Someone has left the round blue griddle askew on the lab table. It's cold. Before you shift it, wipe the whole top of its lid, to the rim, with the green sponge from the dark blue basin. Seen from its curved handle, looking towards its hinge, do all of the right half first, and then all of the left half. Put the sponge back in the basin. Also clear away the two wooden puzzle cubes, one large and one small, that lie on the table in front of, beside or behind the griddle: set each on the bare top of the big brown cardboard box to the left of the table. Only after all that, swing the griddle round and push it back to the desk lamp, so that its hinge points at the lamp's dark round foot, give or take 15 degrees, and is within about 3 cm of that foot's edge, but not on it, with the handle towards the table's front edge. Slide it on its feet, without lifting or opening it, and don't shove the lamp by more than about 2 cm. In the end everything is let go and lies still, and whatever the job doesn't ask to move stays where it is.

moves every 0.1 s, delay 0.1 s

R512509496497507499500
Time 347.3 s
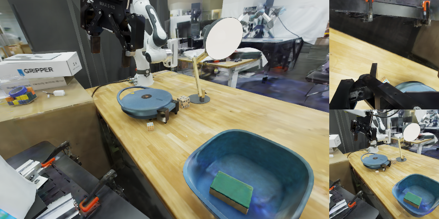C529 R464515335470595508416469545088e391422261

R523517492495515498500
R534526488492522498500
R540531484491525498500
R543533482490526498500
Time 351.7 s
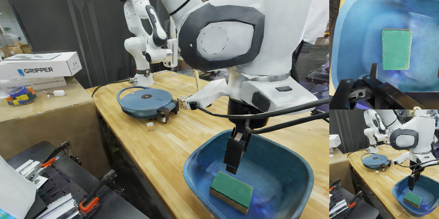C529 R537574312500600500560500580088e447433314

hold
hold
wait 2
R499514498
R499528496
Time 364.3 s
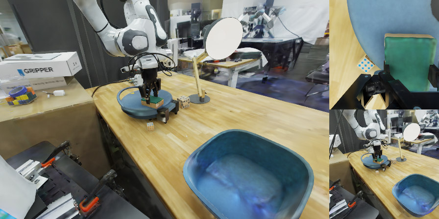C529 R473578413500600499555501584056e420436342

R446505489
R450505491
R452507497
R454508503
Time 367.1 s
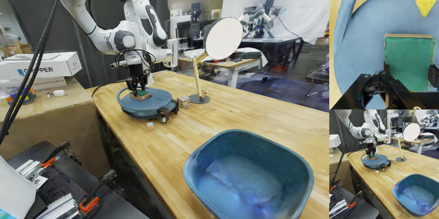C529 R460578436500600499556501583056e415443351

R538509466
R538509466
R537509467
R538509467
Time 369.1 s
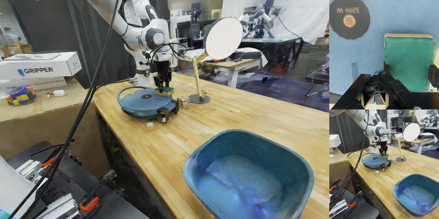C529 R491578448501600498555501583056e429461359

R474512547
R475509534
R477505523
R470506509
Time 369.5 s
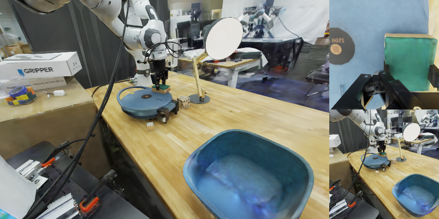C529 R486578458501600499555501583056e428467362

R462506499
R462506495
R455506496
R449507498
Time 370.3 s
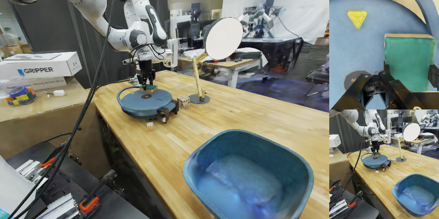C529 R465578460500600499555501584056e419461362

R452507492
R452507487
R463508488
R474509491
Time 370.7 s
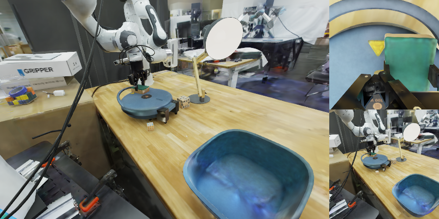C529 R453578460500600499555501584056e413458361

R499509486
R520508482
R532507478
R539506473
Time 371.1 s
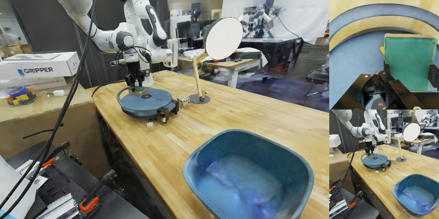C529 R453578456501600498556501583056e413455360

R541507469
R539509469
R537509468
R536510468
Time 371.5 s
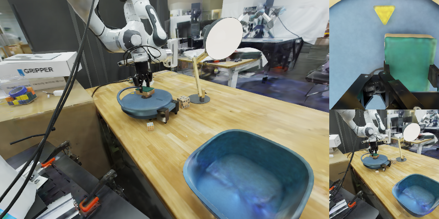C529 R464578450501600498557501582056e417453358

R534510469
R535510469
R536510468
R534510470
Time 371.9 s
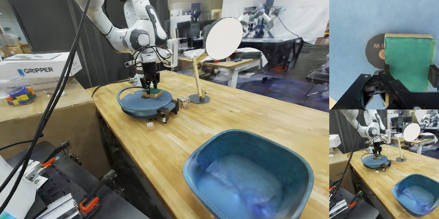C529 R477578441501600498556501583056e422451355

R535509469
R534509470
R531509472
R521509480
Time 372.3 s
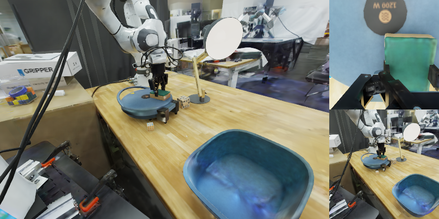C529 R487578433501600498556502583056e425450353

R513504484
R506498488
R501484492
R499471495503499500490
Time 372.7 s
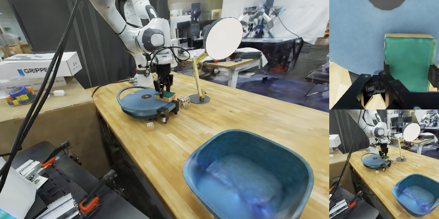C529 R493578429500600497557502582056e428449352

R497474497503499501490
R494481496
R493492495
R494501495
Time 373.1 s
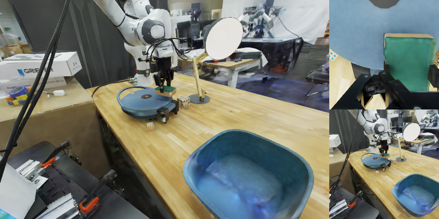C529 R494570429500600500557500582056e427446349

R495505496
R496505497
R497503499
R498502502
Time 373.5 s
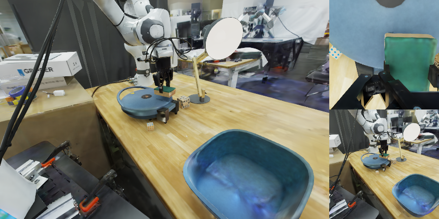C529 R492570427500600499556501583056e426445349

R500501503
R501500503
R502500502
hold
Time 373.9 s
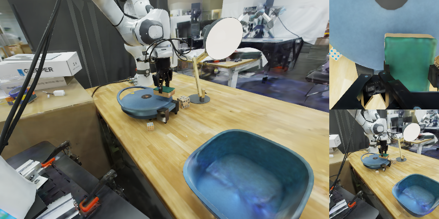C529 R492571427500600500556500583056e425445349

hold
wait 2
R505493489
R510486478
R515483465
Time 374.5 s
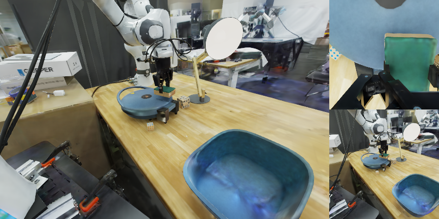C529 R493570427500600500556500583056e425444348

R516481457
R516485452
R515489450
R514494450
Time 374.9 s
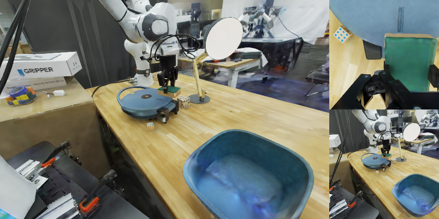C529 R499567416500600500556500583056e426440344

R514496451
R514497453
R514497454
R515496454
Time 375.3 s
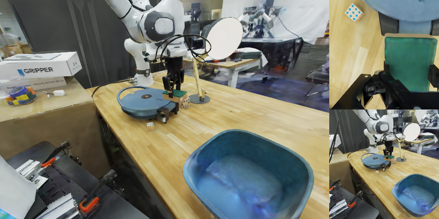C529 R505567402500600500556500583056e428436339

R515496454
R515495454
R515495454
R515495455
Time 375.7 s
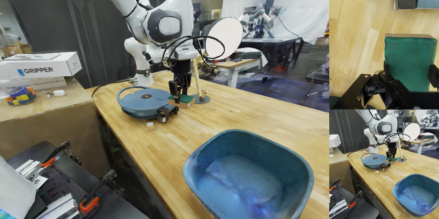C529 R511567388500600499556501583056e430434334

R514495455
R514495456
R515495456
R515495457
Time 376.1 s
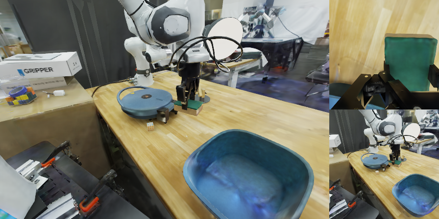C529 R517567374500600499556501583056e432432330

R515495457
R516496457
R516496457
R516496458
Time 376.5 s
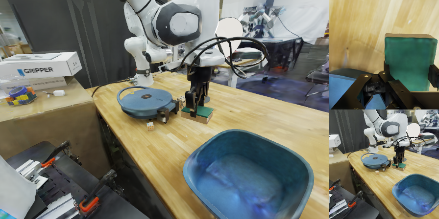C529 R523567360500600499556501583056e435431326

R516496458
R516496458
R516496458
R516496458
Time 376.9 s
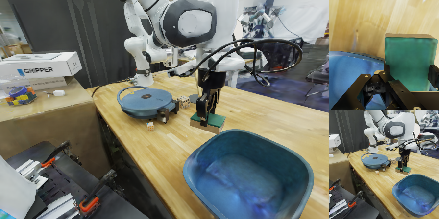C529 R530568345500600499556501583056e438431322

R517496459
R517497459
R518498459
R519503460
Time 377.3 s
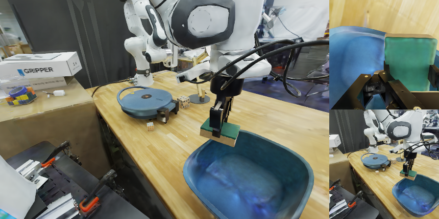C529 R534567333500600499556501583056e441431319

R520509460
R519521466
R519532471
R517543482
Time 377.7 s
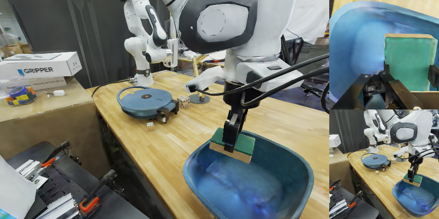C529 R538569320500600501556499583056e444432317

R515551491
R512555499
R511552502
R510540504
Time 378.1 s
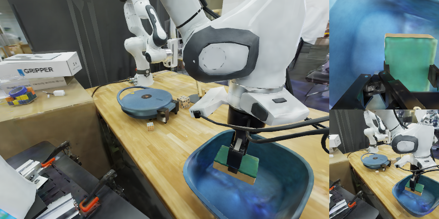C529 R539584316500600500556500583056e452439319

R510533504
R510526505
R509523505
R508520504
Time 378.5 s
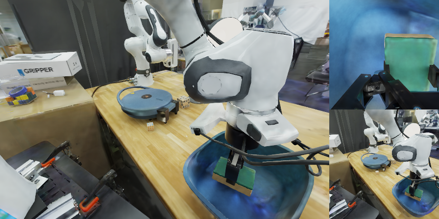C529 R540593316500600499556501583056e457445322

R508518504
R507516504
R507515505
R507514505
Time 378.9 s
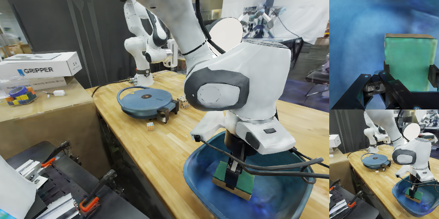C529 R540596316500600499556501583056e459448322

R507514505
R507515505
R507512505
R507509505
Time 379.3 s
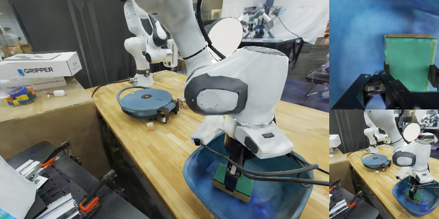C529 R540599316500600499556501583056e460449322

R507507505
R506505505
R505504504
R503503502
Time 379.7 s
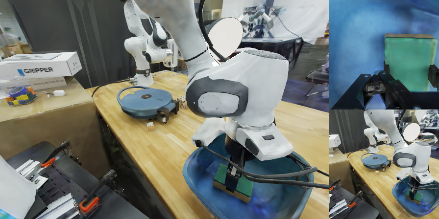C529 R541600316500600500556500583056e461451322

R502502501
hold
hold
hold
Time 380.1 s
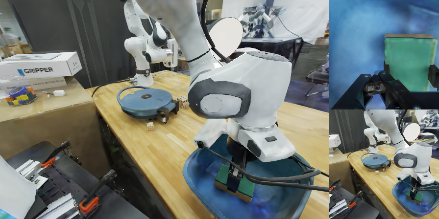C529 R542601317500600500556500583056e462451322

hold
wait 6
R498500500500500500522
R498500500500500500522
R498500500500500500522
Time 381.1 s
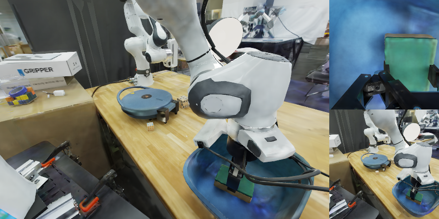C529 R542601317500600500556500583059e462451322

R499500500499500500514
hold
hold
hold
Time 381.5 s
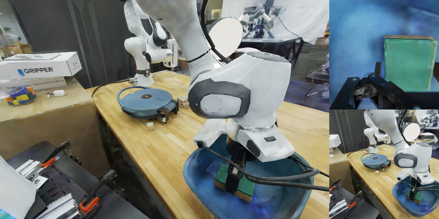C529 R542601317499600500556500583078e462452322

hold
R500499498
R500499498
R500499498
hold
R499485499
R499471499
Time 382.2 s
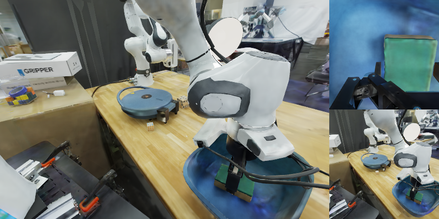C529 R542601317500600500555500583077e462451322

R498457500
R496446502
R493440502
R491439500
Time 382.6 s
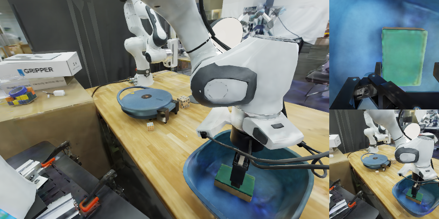C529 R544592317501600499556500583077e458447323

R487441502501499501500
R485444504501498501500
R479453514501494500500
R474461523501492499500
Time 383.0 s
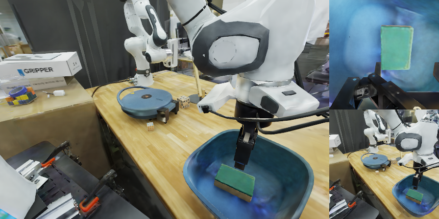C529 R544576318501600501555499584077e451438320

R469474532501489498500
R466483537500487498500
R467489538500486497500
R469492538500486496500
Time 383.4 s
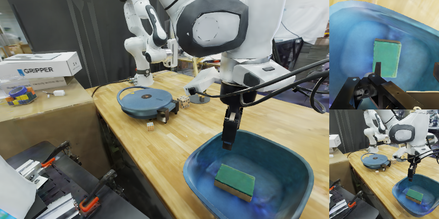C529 R537569328502600502546497589077e443432318

R470492538501486495505
R471492538501485495505
R471490539501484495506
R472489539502484495500
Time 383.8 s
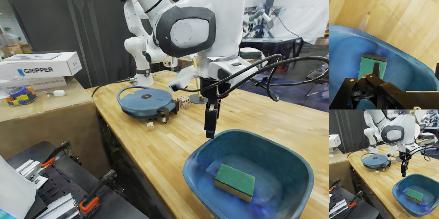C529 R527570342505600503533495594083e437429320

R474489540502484495500
R475489540502483495500
R477489541501483494500
R479489542501483494500
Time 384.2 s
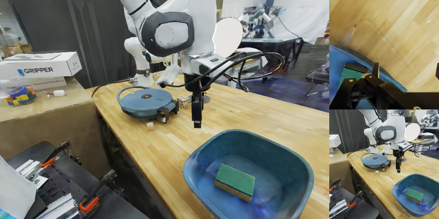C529 R521569353508600505522493597083e434428320

R481489543501483494500
R482490544501483495500
R485490544501483495500
R487490545500484494500
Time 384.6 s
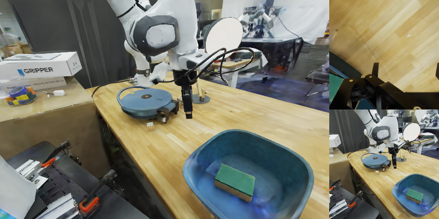C529 R514569368511599508506492600083e430427323

R491490546500484494500
R495490548500484494500
R498491550500485494500
R502494551500486494500
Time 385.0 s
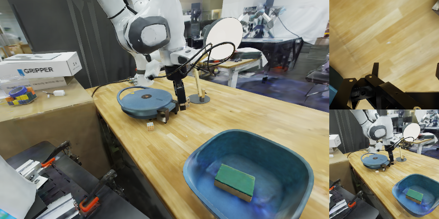C529 R510567380513599510493491599083e428428325

R505497552499486494500
R507499552499486494500
R509500553499486494500
R510500553499486494500
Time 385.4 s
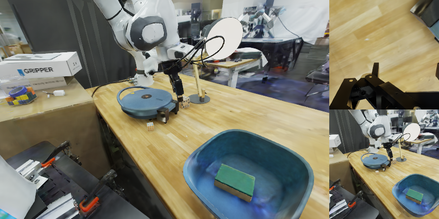C529 R508565394516598512481491598083e427430329

R510500554498486494500
R510499554498486494500
R509499554498486494500
R508499554498486494500
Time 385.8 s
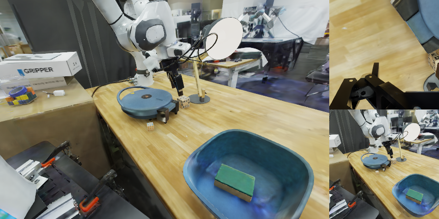C529 R508565409520597514470492595083e428434336

R508499553498486495500
R508499553497486495500
R509498551497486495500
R509498546497488495500
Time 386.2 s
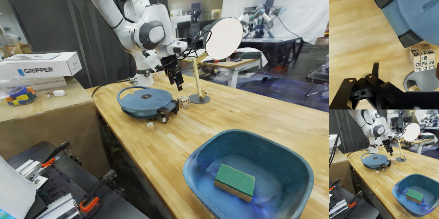C529 R508565425522596516458495591083e428440343

R509499539498489496500
R508499527498492497500
R508499522498493497500
R508498519498494497500
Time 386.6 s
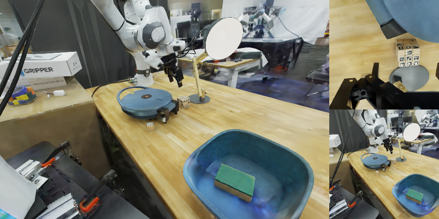C529 R509565433524596516453497588083e428444347

R507497519498494497500
R506497518498494497500
R505498517499494498500
R505498515499494498500
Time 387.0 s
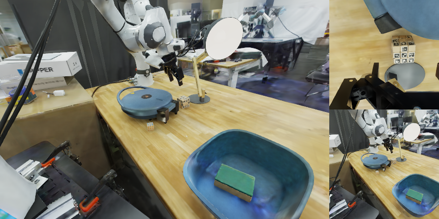C529 R509565438525595517450498586083e429446348

R506498514498494498500
R506498514498495498500
R506498512498496498500
R505498510499496498500
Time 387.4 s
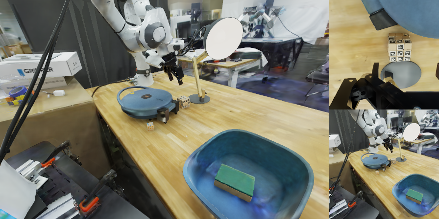C529 R509565441525595517448499585083e429447350

R505498507499497499500
R505498505499497499500
R505497504499497499500
R505497504499497499500
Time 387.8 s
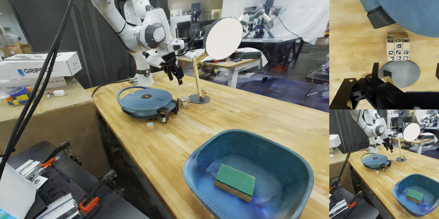C529 R509565441525595517447499585083e429448350

R505498504
R504499503
R504500501
R502501500
